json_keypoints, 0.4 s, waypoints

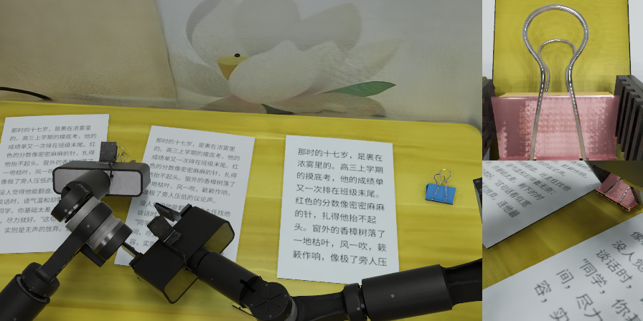R 470 154 69, 56 73 -40, 79 -61 0, 79. L 615 229 23, 67 0 -75, 0 -100 0, 49. Camera 59 -22 941, 53 2 -85, 4 -100 0
{"right": {"points": [402.8, 66.7, 117.1, 430.3, 184.2, 69.4, 508.9, 124.1, 69.2]}, "left": {"points": [534.6, 229.2, 112.1, 614.6, 194.6, 22.7, 614.6, 263.5, 22.6]}}

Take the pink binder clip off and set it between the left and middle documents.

{"right": {"points": [402.9, 66.7, 117.2, 429.9, 184.5, 69.3, 509.3, 123.8, 69.2]}, "left": {"points": [534.3, 228.8, 111.7, 614.5, 184.6, 22.5, 614.5, 272.7, 22.4]}}
